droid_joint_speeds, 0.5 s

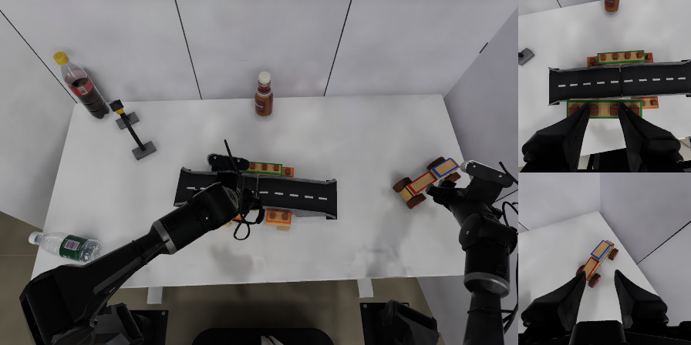R joints -28 58 -43 2 31 -3, 271 -436 178, 66 -31 -68, -43 -90 -1, 47. L joints -53 88 -76 23 65 -52, 272 69 161, 42 -5 -90, -17 -99 -2, 44. Camera 2 13 852, 43 -1 -90, -2 -100 0

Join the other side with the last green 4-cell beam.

[0.00, 0.00, 0.00, 0.00, 0.00, 0.00, 0.52, -0.06, 0.17, -0.08, -0.04, 0.02, -0.12, 0.67]
